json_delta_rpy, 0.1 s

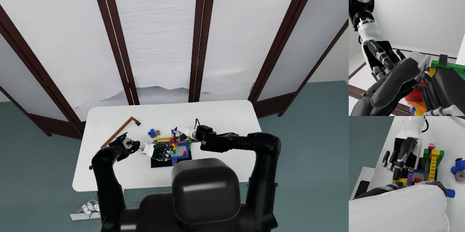R 423 24 195, -23 61 -76, 96 24 -10, 14, tips -18 144 184, -14 177 188, -25 143 149, -46 148 144, -68 151 138. L 396 30 162, 19 -91 38, 6 -37 -93, 13, tips 45 123 188, 45 178 194, 49 130 149, 69 134 140, 89 138 129. Camera -104 41 1182, 57 -2 -82, -4 -100 -1

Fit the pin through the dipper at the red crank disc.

{"right": {"position": {"x": 0.7, "y": -1.7, "z": 2.1}, "grip": 0.22}, "left": {"position": {"x": 0.0, "y": -0.5, "z": 0.2}, "rotation": {"roll": 0.3, "pitch": 0.1, "yaw": 0.7}, "grip": 0.00}}
